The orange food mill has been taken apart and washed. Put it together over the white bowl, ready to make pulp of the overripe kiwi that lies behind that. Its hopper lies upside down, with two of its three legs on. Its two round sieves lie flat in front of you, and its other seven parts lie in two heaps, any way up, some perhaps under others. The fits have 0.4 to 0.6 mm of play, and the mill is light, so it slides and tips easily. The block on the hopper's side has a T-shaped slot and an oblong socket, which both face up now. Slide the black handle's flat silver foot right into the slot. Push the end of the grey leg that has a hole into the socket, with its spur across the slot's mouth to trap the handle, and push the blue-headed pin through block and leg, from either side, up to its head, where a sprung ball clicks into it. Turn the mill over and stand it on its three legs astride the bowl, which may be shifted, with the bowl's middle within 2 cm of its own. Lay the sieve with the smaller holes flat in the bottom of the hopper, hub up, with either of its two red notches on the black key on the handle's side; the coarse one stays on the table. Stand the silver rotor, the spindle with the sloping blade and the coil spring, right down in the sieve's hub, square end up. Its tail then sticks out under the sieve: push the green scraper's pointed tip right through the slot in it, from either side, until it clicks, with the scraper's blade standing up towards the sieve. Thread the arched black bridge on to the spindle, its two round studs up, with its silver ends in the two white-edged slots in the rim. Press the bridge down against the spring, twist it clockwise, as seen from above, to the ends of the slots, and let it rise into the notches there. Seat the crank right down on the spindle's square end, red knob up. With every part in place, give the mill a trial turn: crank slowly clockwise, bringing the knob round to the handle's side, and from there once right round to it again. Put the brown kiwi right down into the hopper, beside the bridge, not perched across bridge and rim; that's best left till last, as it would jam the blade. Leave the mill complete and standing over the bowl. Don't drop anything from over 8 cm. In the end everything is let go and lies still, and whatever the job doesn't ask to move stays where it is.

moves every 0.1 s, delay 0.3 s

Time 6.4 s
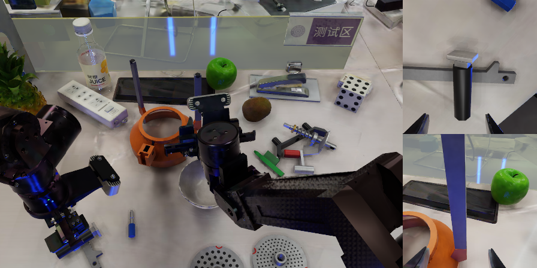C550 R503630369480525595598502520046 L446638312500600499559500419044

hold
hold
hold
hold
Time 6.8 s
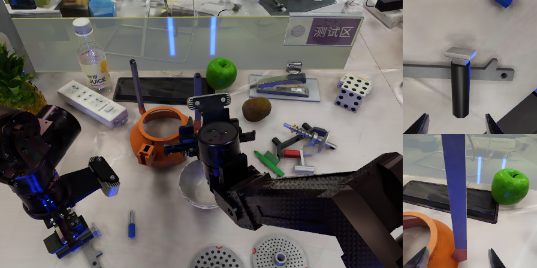C550 R503630369480526595598502520046 L446638312500600498559499419044

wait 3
R498501506500501499500 L499507500
R496503511 L498513500
R495507519 L498522500
R495513523497501498500 L499529500
R496513523497501498500 L499528500
R495511520 L500522501
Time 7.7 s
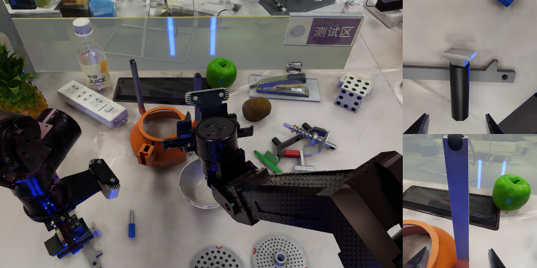C550 R501629372480524595598502520046 L446640311500600499559499419044

R496510514 L500515502
R498509508 L499512501
R499507504499500499460 L499508500
R499505502500500499460 L499505500
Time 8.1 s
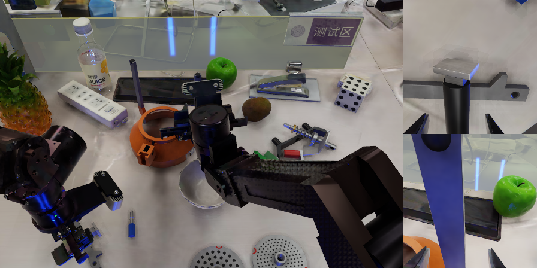C550 R500632380482526595598502518046 L445648311499600499559499419044

R499505501500500499468 L499504500
R499504500500499499487 L499504499
R499504500500500499487 L499503499
R499504500500500499486 L499503499
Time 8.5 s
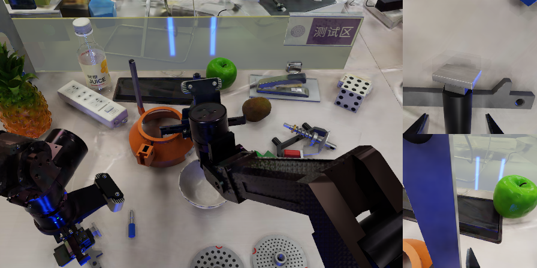C550 R500632382482526595598502518013 L445650311500600499559500419044

R500504500 L499503499500500500460
R499504500 L499502500500500500460
R500504500 L500501500500500500470
R500504499 L500500500500500500481
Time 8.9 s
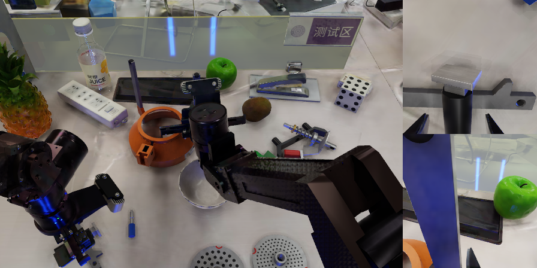C550 R500632382482526595598501519014 L445650311500600499559500419037

R500504499 L500500500500500500481
R500504499 L500500500500500500481
R500503499
R500503499
R500497499 L500495500
R500492499 L500491500
R499477498 L504478499500499499490
R497462497499499500490 L507467498499498498490
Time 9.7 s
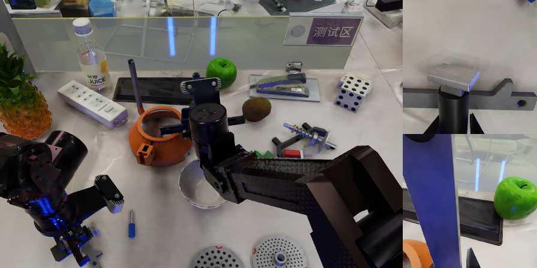C550 R500632382482525595598501519014 L445651311499600499559500419019

R497447499 L520461494496494494490
R499436501504500503490 L532462489492490490490
R512435498507501506490 L541462485489487486490
R523440494507501507490 L543463484488486486490
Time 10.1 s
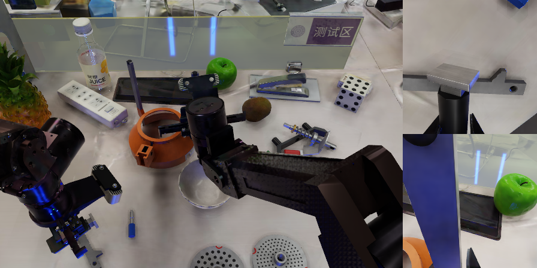C550 R500630381482532593598498519014 L446643312500600499560499420019

R531452489508502508490 L538469485488487487490
R533459486509503509490 L533474486490488489490
R531462484510502510490 L530476488491489490490
R518465491509501509490 L519483492494493494490
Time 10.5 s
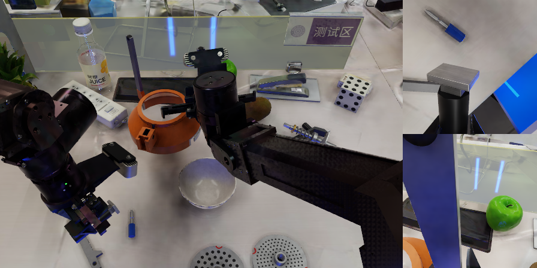C550 R504615378482530594598500519014 L461629309516598490569482430019

R518465489510501510490 L520483492493493493490
R521468481511501510490 L524479491492492492490
R527467477512502511490 L530474490492491490490
R518466487511502510490 L521482492494494493490
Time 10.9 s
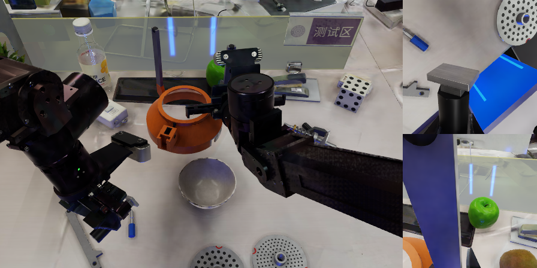C550 R514610372483526595599504517014 L470621306527595484574469440019

R512471483511501512490 L521483492493493493490
R511479473512501513490 L525479491492491491490
R512481468513501514490 L530474491492490490490
R506483469514501514490 L532472489492491489490
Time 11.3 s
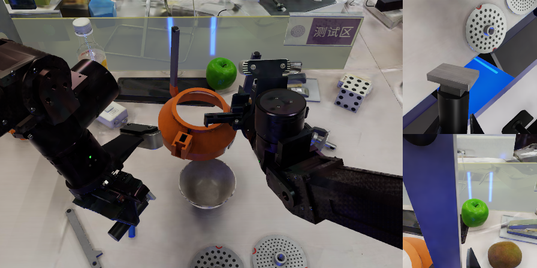C550 R522607365483519597598509515014 L478614304536591481576459449019

R501486470514502515490 L530473490492491490490
R498490473513502514490 L527476491492491491490
R496489479512502512490 L518485494494494493490
R495491485510502510490 L510492497496496495490
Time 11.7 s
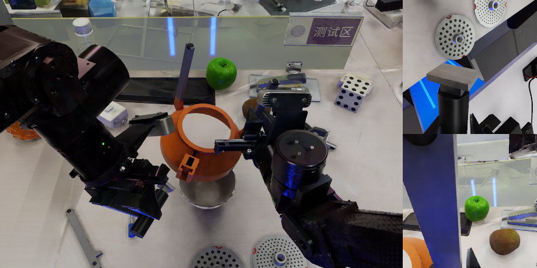C550 R525609352482511598597518515014 L487606302548585479576448461019

R495491488508502509490 L506495498498498496490
R497490491508501509490 L505496498498499497490
R498488494507501508490 L505495498499499497490
R500487497506501507490 L503498499
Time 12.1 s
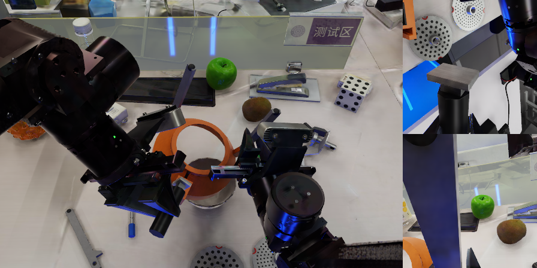C550 R523613344483503599596525515014 L493602300554581477575441470019

R500485498506501506490 L501501501
R501485499505501505490 L499501501
R500486499505500505490 L499501501
R500486500505500505490 L500501500
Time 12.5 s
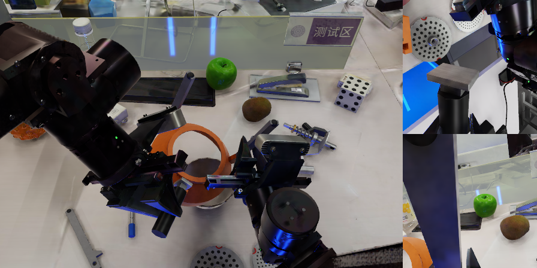C550 R522614342484500599595527515014 L493603301555581477575441471019

R500486500505500505490 L501499500
R500485500505500505490 L502497500
R501485500505500505490 L502496498
R501485500505500505490 L502496498
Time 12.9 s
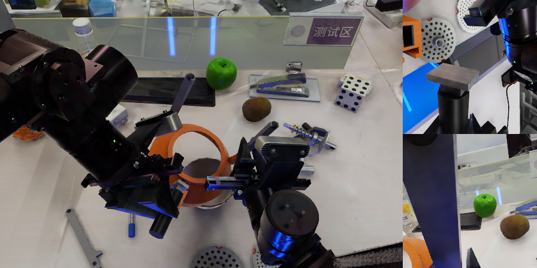C550 R521615342484500599595527515014 L492606301555581477576441472019

R501485500505500505490 L502495498
R501488501504500504490 L503495498
R500492501502500502490 L503495498
R500494501 L502496498
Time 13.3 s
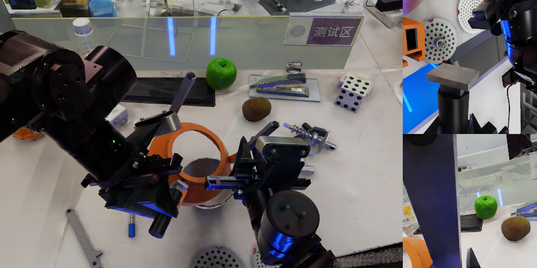C550 R521613342484498599594529516014 L492606302555581477575441472019

R500496500 L501497499
hold
hold
hold
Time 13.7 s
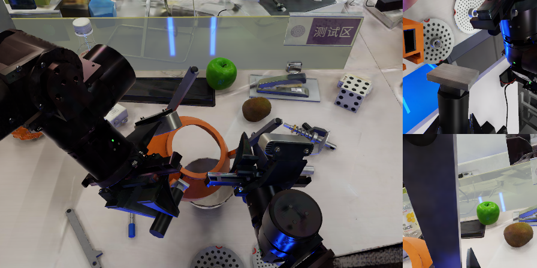C550 R521611342484495599594531516014 L493605301556579477574439471019

L498506500
L496512501
L495516502
L495515502501499500490
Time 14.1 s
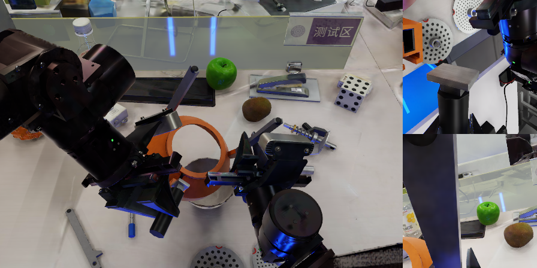C550 R521611342484495599594531516014 L493605301557579477574439471019

L496511502
L497507503
L500504503
L503503502
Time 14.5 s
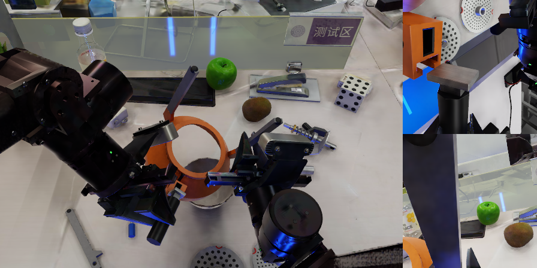C550 R521611342484495599594531516014 L491611301556579477574439472019

L504503501
L504504502
L498506503501506496490
L493507504502510493490
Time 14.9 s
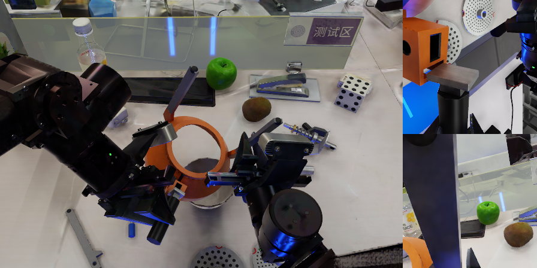C550 R521611342484495599594530516014 L491611302557579478574439471019

L493506503502509494490
L496508501505503494490
L498510500508497492490
L498507502507496494490
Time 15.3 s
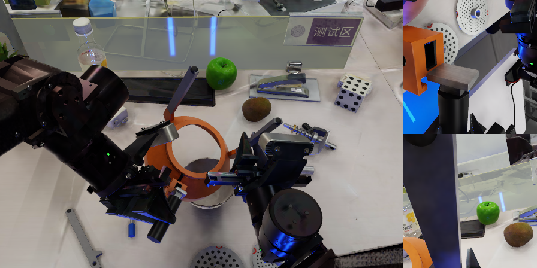C550 R521611342484495599594530516014 L491612303561576475567435465019

L500505504505495497490
L501505503503493498490
L497504503499498502490
L494502504495504505490
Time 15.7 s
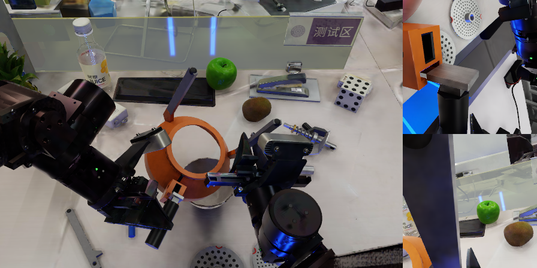C550 R521611342484496599594530517014 L490614302568571481561431460019

L493504503495504505490
L494505500497502504490
L495505500498500504490
L496506501499499503490
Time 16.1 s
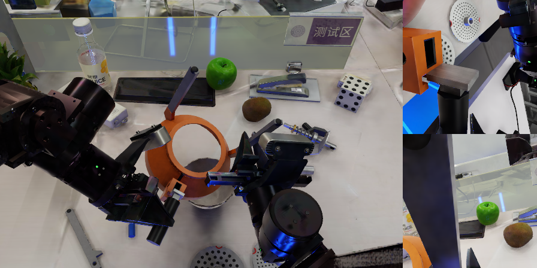C550 R522611342485495599594531516014 L491614303568571480560431460019

L496506501499499503490
L496506502
L496505501
L497504501
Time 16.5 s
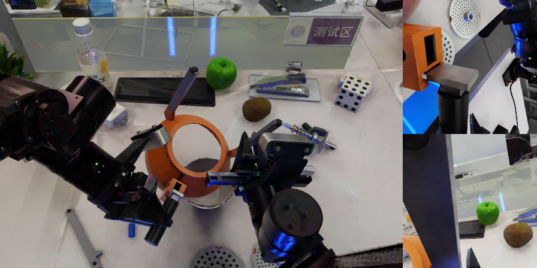C550 R522611342485495599594531516014 L490614302567571478560431461019

L498503501
L498502501
hold
hold
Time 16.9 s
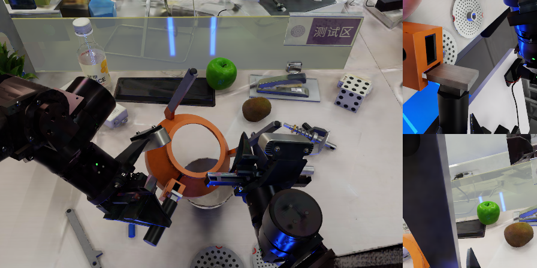C550 R521611342484495599594530517014 L490615303566572478561431461019

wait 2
L502497498
L503494496
L505490495498498503490
L506485494496496506490
L507482495496494508490
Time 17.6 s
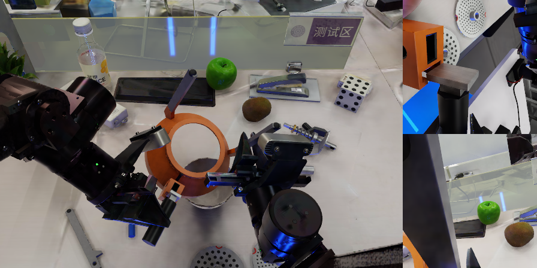C550 R521611342484495599594530517014 L489615303565573478563432462019

R500502500 L509482493495494508490
R500502500 L507489495496496504490
R500502500 L505494496
R499502500 L504497498
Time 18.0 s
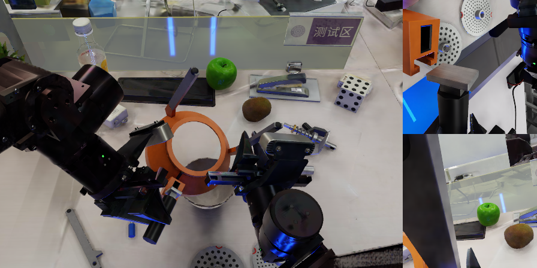C550 R522610342485494599594531516014 L490611302558579479572438468019

R499502500 L504496499
L504496499500501497490
L505496499500501497490
L505496499500501497490
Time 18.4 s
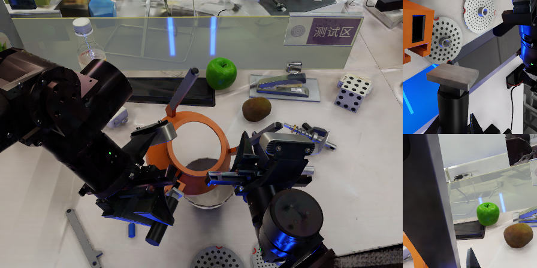C550 R522611342485495599594531516014 L491610301555581478576441472019

L504496499
L503497500
L502498500
hold
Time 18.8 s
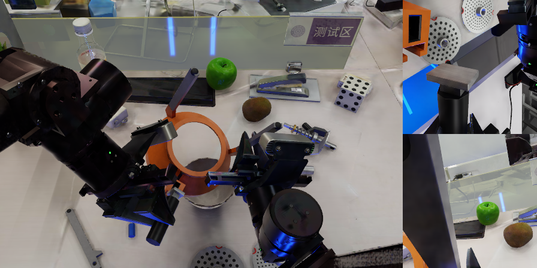C550 R522611342485495599594531516014 L491609301556580478575440472019

hold
hold
L497505503502501500490
L494510506504502499490
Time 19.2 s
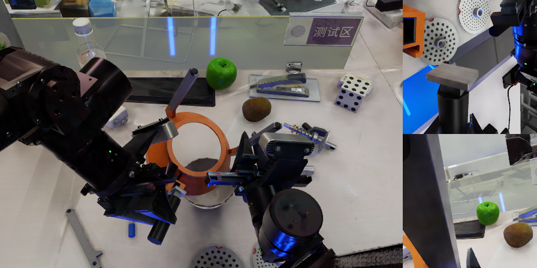C550 R522611342484495599594531516014 L491609301557579478574439472019

L492513507505503499490
L492512507506503499490
L495508505505502499490
L497506504503501500490
L500503502
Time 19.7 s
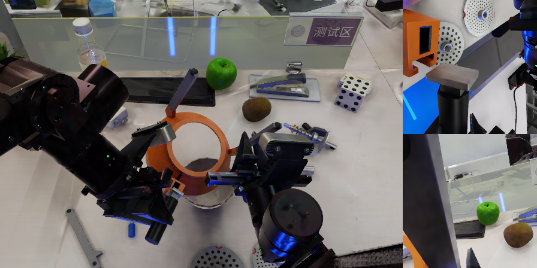C550 R522611342484495599594531516014 L490613302557579479572439468019

L502503500
L503504500
L503504501
L497506503501506498490
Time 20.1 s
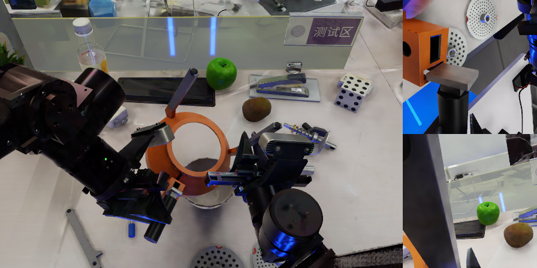C550 R521611342484495599594531516014 L490614304558579481571439464019

L492507504502511495490
L492506503502510495490
L494507502506503493490
L496509501509497492490
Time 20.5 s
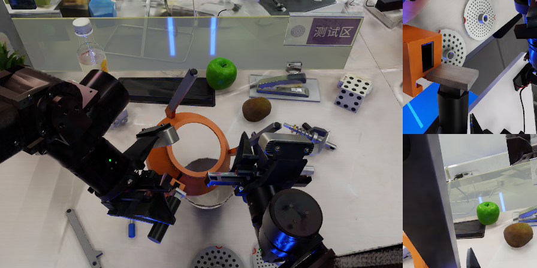C550 R521611342484495599594530516014 L490615304560578479567438460019

R501498500 L496507502507496494490
R501498500 L499504504505495497490
R501498500 L500504502503494499490
L496503503499498503490
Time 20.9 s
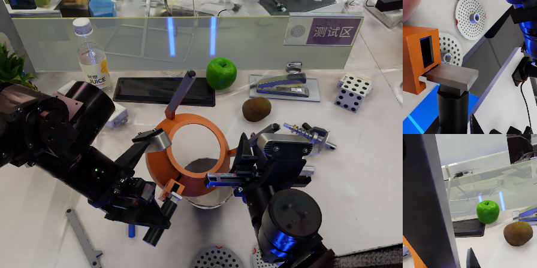C550 R521611342484496599594530516014 L489617304567572481558433453019

L493503505495503506490
L492504503495504506490
L493505500498501504490
L494505500499500503490
